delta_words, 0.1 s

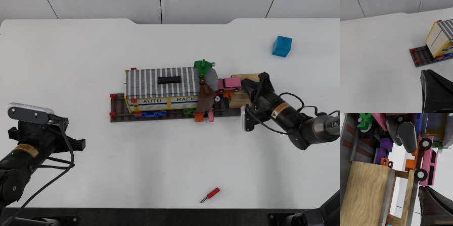R 218 708 385, -45 37 81, -23 -93 30, 0. L -258 612 228, 14 65 75, 98 0 -18, 0. Camera 845, -1 92 38, 100 1 0

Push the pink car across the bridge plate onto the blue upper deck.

R left 10 up 2 near 2 ccw 2 tipleft 1 L right 0
